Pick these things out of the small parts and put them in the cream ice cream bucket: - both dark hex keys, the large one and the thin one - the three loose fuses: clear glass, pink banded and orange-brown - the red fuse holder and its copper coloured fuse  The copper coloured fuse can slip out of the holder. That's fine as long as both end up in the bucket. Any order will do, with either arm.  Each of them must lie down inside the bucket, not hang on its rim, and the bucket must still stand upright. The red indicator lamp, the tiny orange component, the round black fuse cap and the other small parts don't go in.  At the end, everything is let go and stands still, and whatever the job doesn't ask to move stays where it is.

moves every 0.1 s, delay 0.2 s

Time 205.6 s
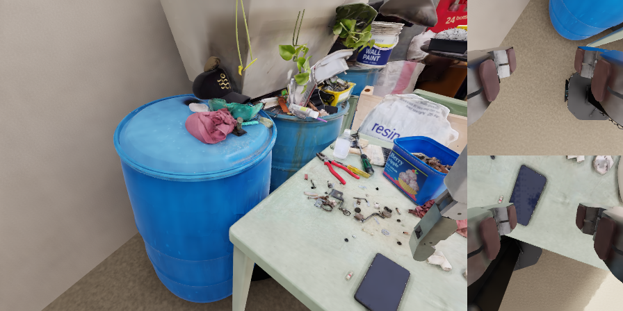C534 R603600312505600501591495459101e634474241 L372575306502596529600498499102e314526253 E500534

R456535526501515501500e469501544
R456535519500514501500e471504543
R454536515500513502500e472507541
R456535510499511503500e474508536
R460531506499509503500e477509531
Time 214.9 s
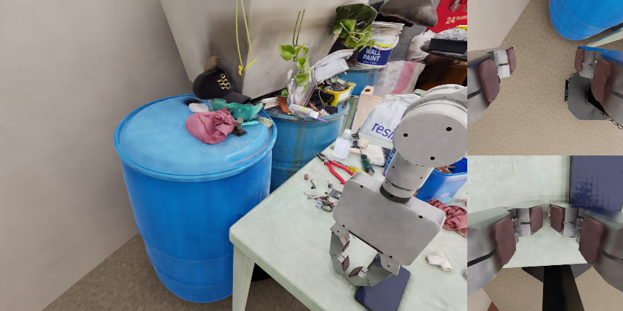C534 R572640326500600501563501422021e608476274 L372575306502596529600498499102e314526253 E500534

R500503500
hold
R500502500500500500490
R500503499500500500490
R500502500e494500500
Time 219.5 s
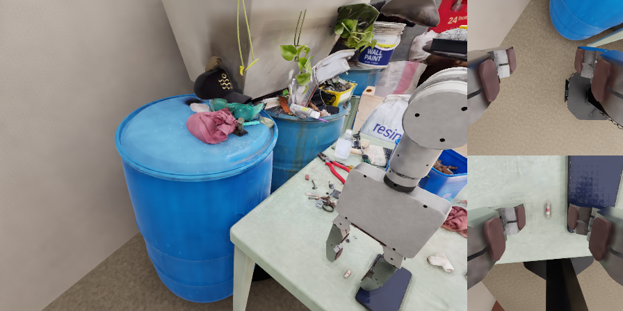C534 R572635326499600501560501420075e614476274 L372575306502596529600498499102e314526253 E500534

R500506500499499499483
R500507500
R500505500
R500504500500500500484e491498498
R499505501500500500485e490498497
R501505501
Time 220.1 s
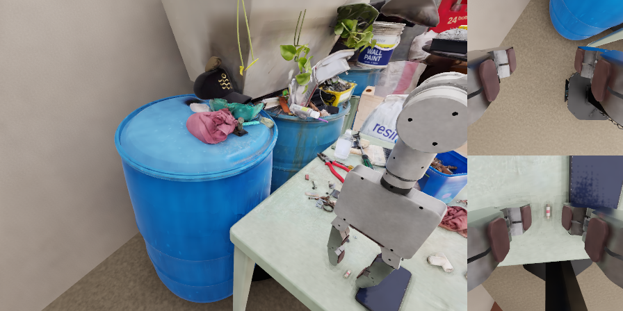C534 R573637327500600500561500420048e612477276 L372575306502596529600498499102e314526253 E500534

R500504501
R500503500500499500500
R500503500500499500490
R500503500500500500489
R500503500
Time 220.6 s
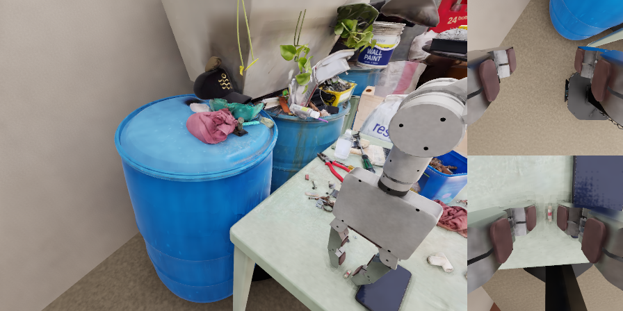C534 R573638328500600500561500421043e610477276 L372575306502596529600498499102e314526253 E500534

R500503500e494499498
R500502500e494498497
R501502500500500500492
R500502500500500500495
hold
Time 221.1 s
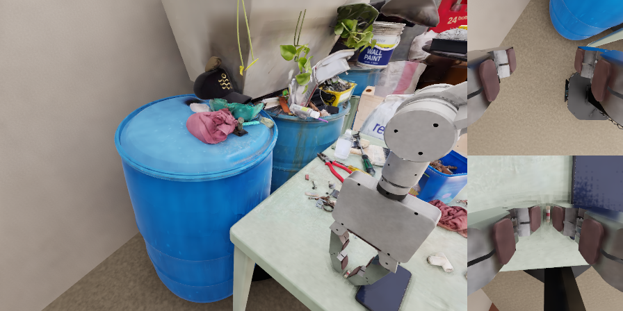C534 R573641327501600500561500421023e608477277 L372575306502596529600498499102e314526253 E500534

R500502500500500500489
R500502500500500500491
R500502500
R500502500
R500502500
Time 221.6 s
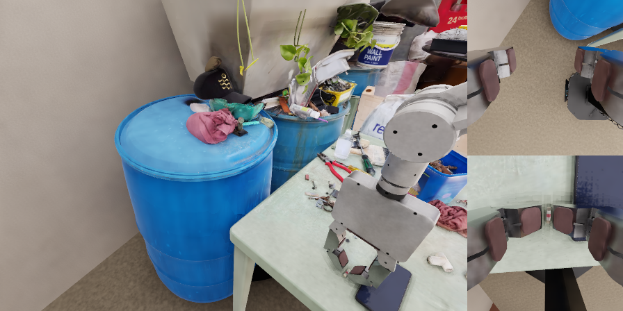C534 R573641328500600500561500421012e607477277 L372575306502596529600498499102e314526253 E500534

R500502500
R500503500500500500507
R500502500
hold
hold
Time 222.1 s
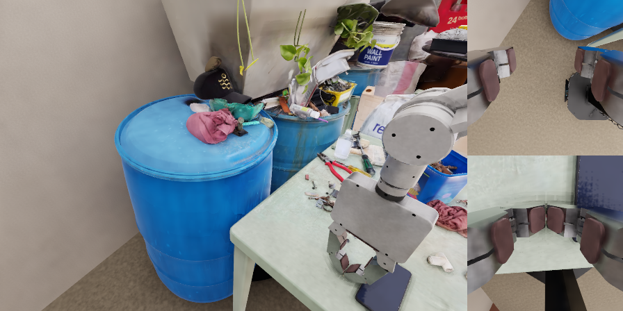C534 R573642328500600500561500421012e607477277 L372575306502596529600498499102e314526253 E500534

hold
hold
R500501500
R500502500
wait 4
R500498499501500501500
R500495499
R501491500
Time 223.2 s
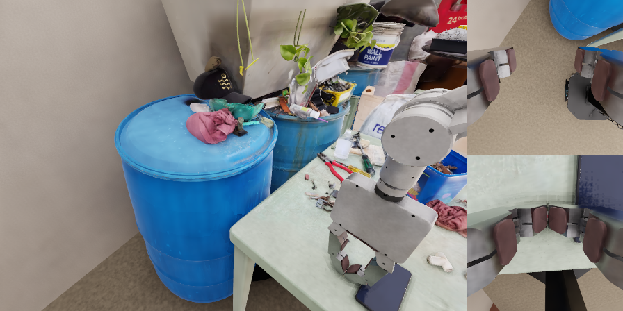C534 R572642328500600501562501421011e607477277 L372575306502596529600498499102e314526253 E500534

R500487500
R513479497500508500505
R526473495500516500500
R532471495501519500500
R533470495501520500500
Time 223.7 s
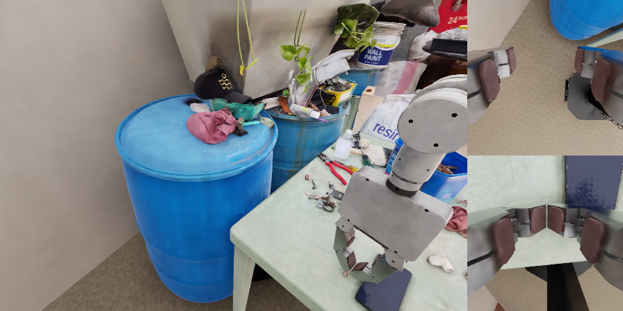C534 R576635326500600501555501417012e611475271 L372575306502596529600498499102e314526253 E500534

R519482497500511500500
R505495500e509500496
Re506501501
hold
hold
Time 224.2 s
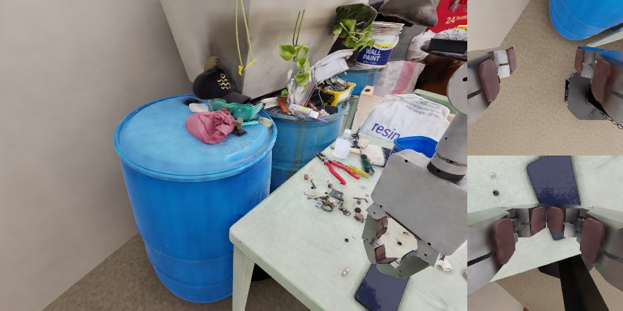C534 R587626324500600501536501407012e617473261 L372575306502596529600498499102e314526253 E500534

hold
R500499500500500500540
R500498500500500500540
R500497500500500500538
R500497500500500500523
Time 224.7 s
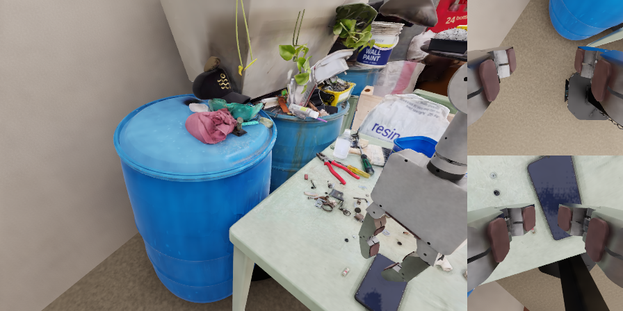C534 R587626324500600501536501407045e618473261 L372575306502596529600498499102e314526253 E500534

R500499500500500500507e507501500
Re506501500
hold
hold
R487508505500492500500e495503512
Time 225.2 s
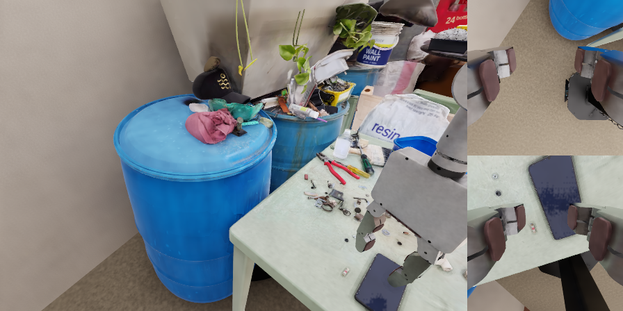C534 R587625325500600502536501407075e619473262 L372575306502596529600498499102e314526253 E500534

R460526511500476500500e483510538
R451532508500472500500e479512543
R474517500499487500500e489507522
R494504499
hold
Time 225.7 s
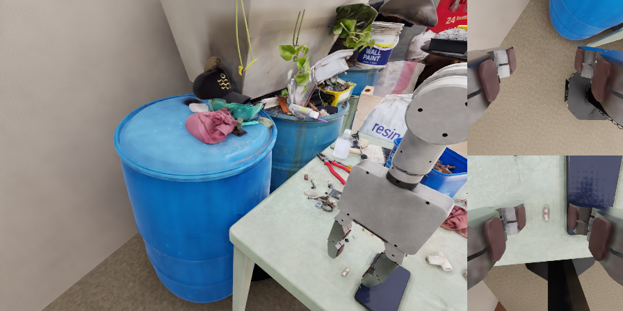C534 R572634328499600501560501420075e614476273 L372575306502596529600498499102e314526253 E500534

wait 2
R500504499500500500484
R500507500500501500484
R501507500
R501505499
R501505499500501500484e492498498
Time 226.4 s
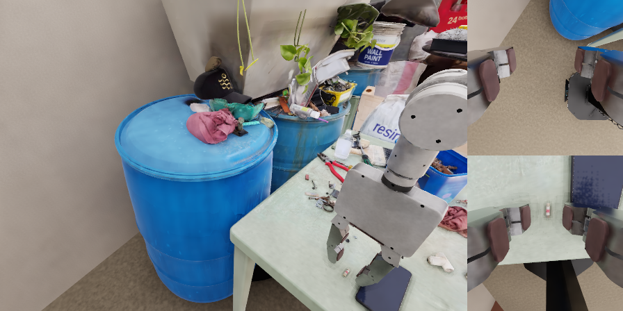C534 R572636328500600501560501420059e613477275 L372575306502596529600498499102e314526253 E500534

R501505500500501500485e490498498
R502505500
R501504500
R500503500500501500500
R500503500500501500488
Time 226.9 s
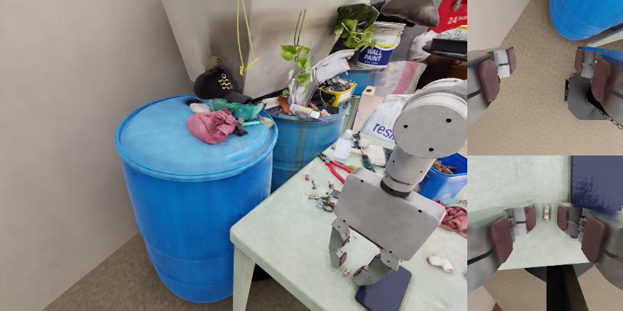C534 R573638328500600501560501420043e610477275 L372575306502596529600498499102e314526253 E500534

R500503500500500500489
R500503499
R500503500
R500502500
R500502500500500500491
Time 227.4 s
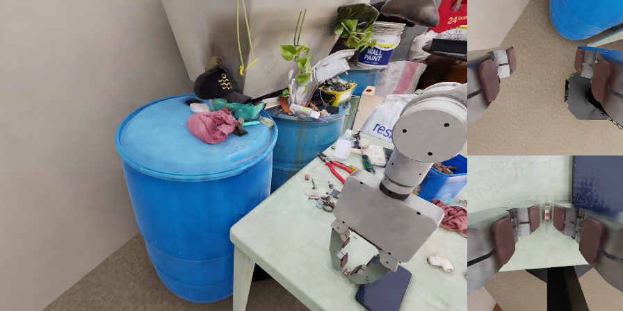C534 R573640328500600501560501420031e609477276 L372575306502596529600498499102e314526253 E500534

R500502500500500500494e494499499
Re494499499
R501502500500500500489
R500503500500500500490
R500502500
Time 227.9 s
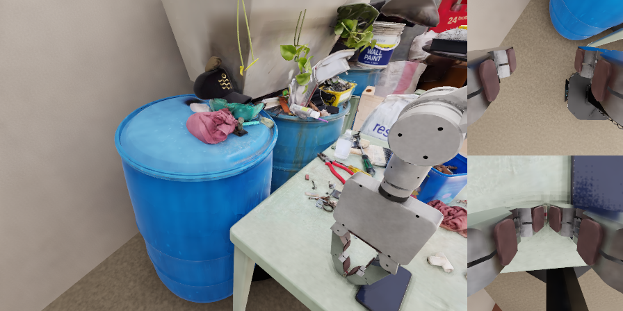C534 R573641327500600501559501420018e608477276 L372575306502596529600498499102e314526253 E500534

R500502500
R500502500
R501502500
R500502500
R500502500
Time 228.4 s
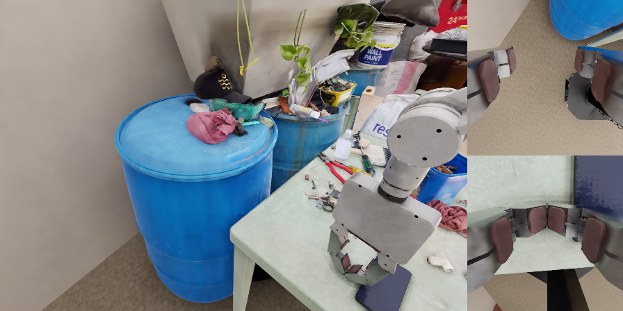C534 R573642328500600501559501420011e607477276 L372575306502596529600498499102e314526253 E500534

hold
hold
hold
hold
hold
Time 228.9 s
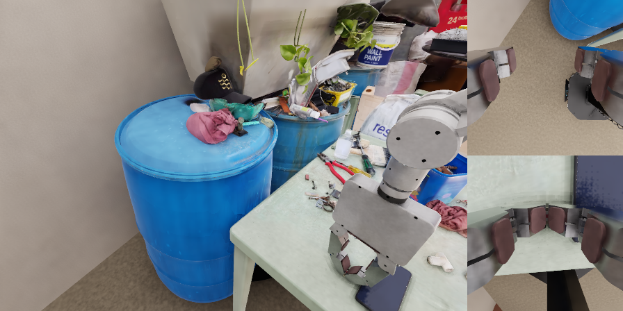C534 R573642328500600501559501420012e607477276 L372575306502596529600498499102e314526253 E500534

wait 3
R500498500
R500495500
R500490500
R500487500
R513480498500509500500
R527473494500517500500
R533470494500519501500
R533470494500519501500
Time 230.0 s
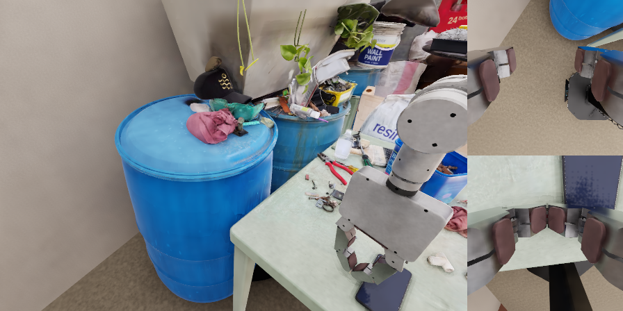C534 R577636326500600501553500415012e610475272 L372575306502596529600498499102e314526253 E500534

R518482498501511500500
R504495501
Re505501501
Re506502502
hold
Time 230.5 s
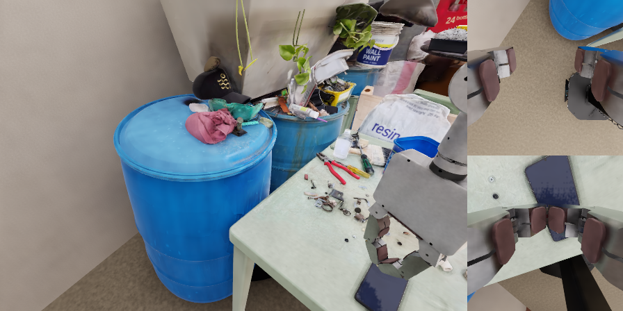C534 R587626324500600501534501406012e617472261 L372575306502596529600498499102e314526253 E500534

hold
hold
R511494507501503500500e506501498
R543477522503511498500e516501489
R584457534505522497500e528502478
R619442531505531497500e538505468
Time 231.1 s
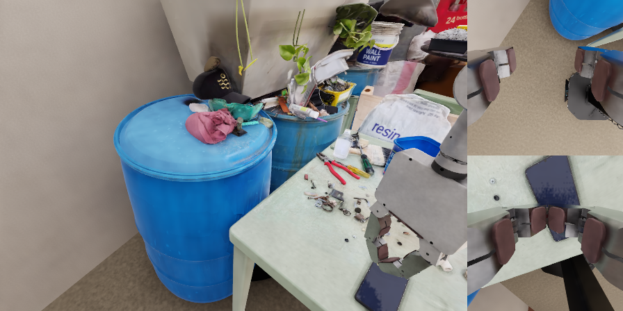C534 R591624326500600502530502405012e621473259 L372575306502596529600498499102e314526253 E500534

R641438510504536499500e545510462
R645444481503538501500e548515459
R633457454500538503500e547519460
R608472440498533505500e541521466
R576486443498526506500e532519474
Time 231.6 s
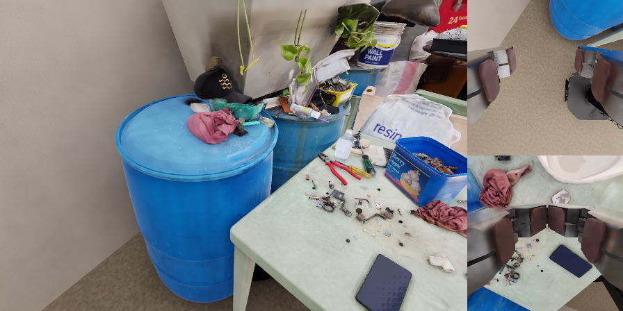C534 R651598330506600506478507403012e638476244 L372575306502596529600498499102e314526253 E500534

R542495463499516504500e519513484
R515500485499506502500e508506495
R503501497
hold
hold
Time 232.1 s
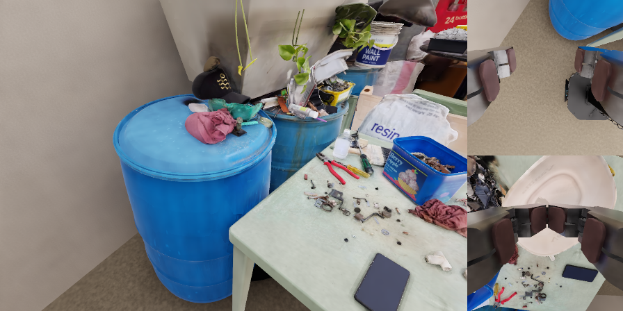C534 R686590307501600501442501419012e652484232 L372575306502596529600498499102e314526253 E500534

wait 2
R501506502e501500501
R502523507500502499500e502501505
R502545512500504498500e503502511
R499563511499504499500e504503516
R494572506499505500500e505504519
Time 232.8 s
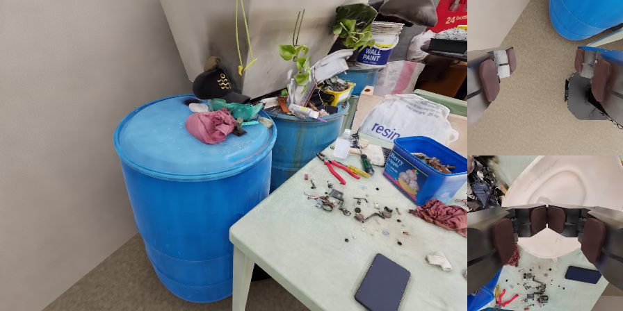C534 R686597310501600501440502420012e652484234 L372575306502596529600498499102e314526253 E500534

R490573501499506501500e505505518
R488566496499505501500e505505517
R487553492499504501500e503504513
R490532493e502502508
R496512496e501501503
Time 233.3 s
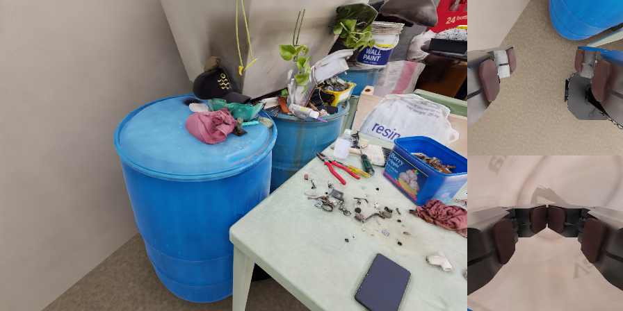C534 R682631313501600501433502426012e655486243 L372575306502596529600498499102e314526253 E500534

R500502499
hold
hold
hold
R500500500501501501520
R500499500501501501520
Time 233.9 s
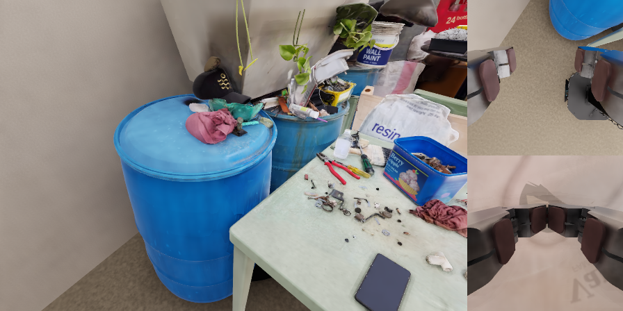C534 R681637311500600500432501426012e655487244 L372575306502596529600498499102e314526253 E500534

R500496500500500501526
R500494501500500500518
R500481501501500500508
R500469500
R501460501
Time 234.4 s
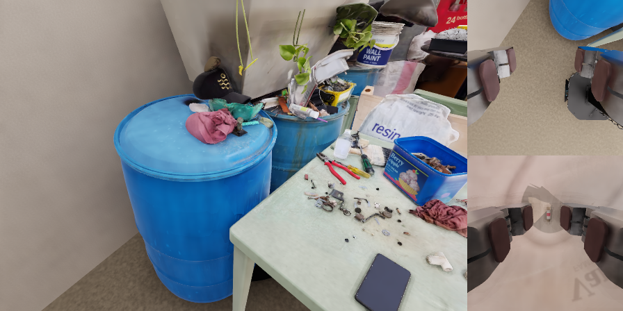C534 R681635311500600500432500427052e655487243 L372575306502596529600498499102e314526253 E500534

R500454501
R500453502501501500512
R501453502500501500512
R501453502500500500514
R501453502501500500510e497498493
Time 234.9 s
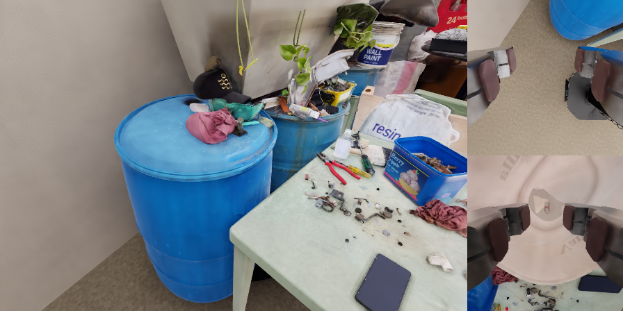C534 R681613311500600500431500427063e651484237 L372575306502596529600498499102e314526253 E500534

R489462508e496497498
R478471515
R475475515
R474475516
R485485509e497498504
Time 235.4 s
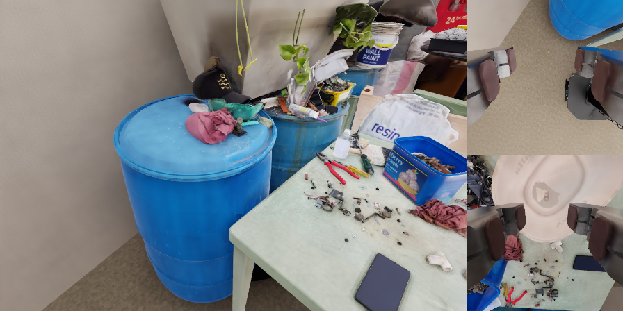C534 R676593315500600501432501427075e647481238 L372575306502596529600498499102e314526253 E500534

R497495503e504502499
hold
hold
hold
hold
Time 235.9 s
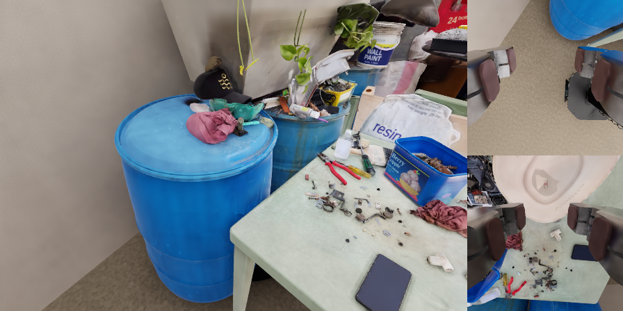C534 R670588319500600502432501427075e643479241 L372575306502596529600498499102e314526253 E500534

hold
R497503506e498499504
R486511524500501497500e492497519
R471524545500501494500e485496536
R450540560500500494500e477497553
R430555565500499496500e473502564
R411567558e472509568
R400574543499497502500e473516566
